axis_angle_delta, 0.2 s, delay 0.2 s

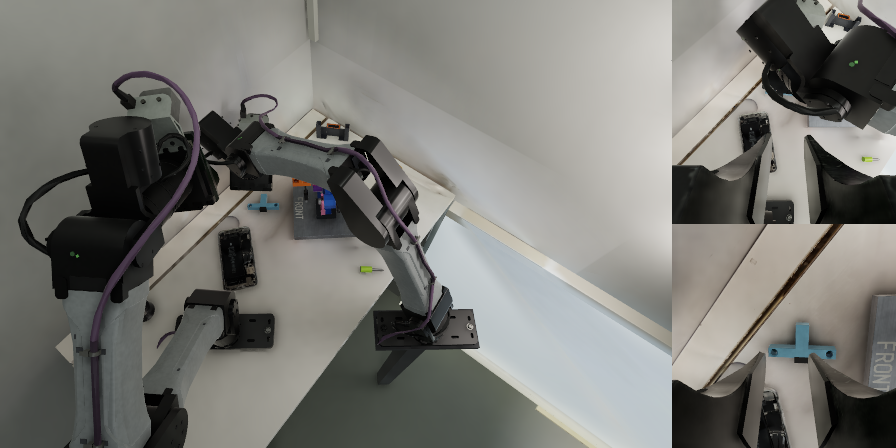R 313 158 78, 54 8 -84, 0 -100 -10, 35. L 164 182 325, 85 -9 -51, 0 -99 17, 26. Camera -192 -8 837, 47 -2 -88, -2 -100 1

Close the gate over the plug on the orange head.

right position: 0.0 -1.1 -1.9; rotation: -0.99 -0.13 0.06 4.7; gripper: 3.6
left position: 0.0 0.0 0.0; rotation: -0.83 0.08 0.55 0.1; gripper: 2.7
